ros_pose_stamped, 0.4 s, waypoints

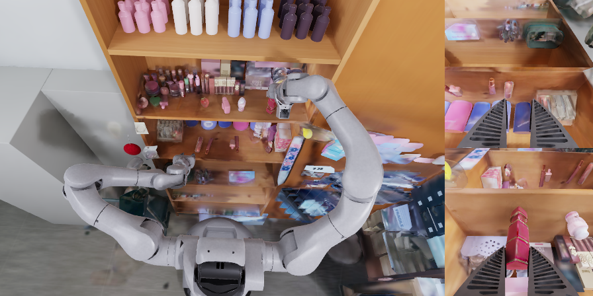R 646 -205 482, 65 0 -76, -2 100 -1, 40. L 527 194 123, 71 0 -70, 0 100 0, 43. Camera -119 4 1270, 52 1 -85, 4 -100 2
right_pose: {position: {x: 0.6460, y: -0.2048, z: 0.4816}, orientation: {x: -0.013, y: 0.937, z: -0.003, w: 0.349}}
right_gripper: {position: 0.0401}
left_pose: {position: {x: 0.5268, y: 0.1936, z: 0.1231}, orientation: {x: 0.001, y: 0.923, z: 0.002, w: 0.384}}
left_gripper: {position: 0.0435}

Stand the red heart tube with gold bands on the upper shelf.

right_pose: {position: {x: 0.6519, y: -0.2071, z: 0.4773}, orientation: {x: -0.005, y: 0.936, z: -0.007, w: 0.352}}
right_gripper: {position: 0.0342}
left_pose: {position: {x: 0.5267, y: 0.1938, z: 0.1228}, orientation: {x: 0.001, y: 0.923, z: 0.003, w: 0.384}}
left_gripper: {position: 0.0445}
